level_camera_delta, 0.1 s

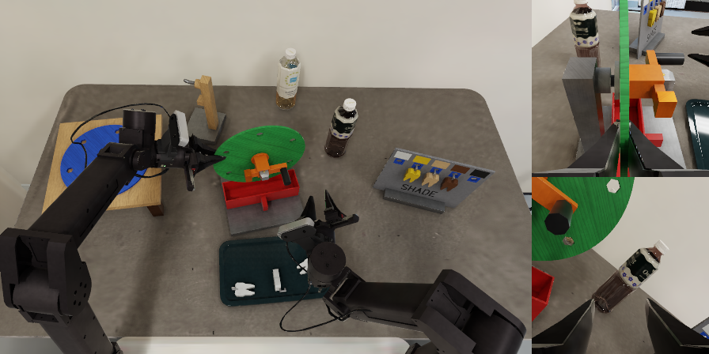R 129 703 350, 5 7 100, 74 -67 1, 39. L -94 665 430, 90 38 21, 23 -1 -97, 5. Camera 873, 1 87 50, 100 -1 0

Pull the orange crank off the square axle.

R477494498503495482499 L500500500500500500495
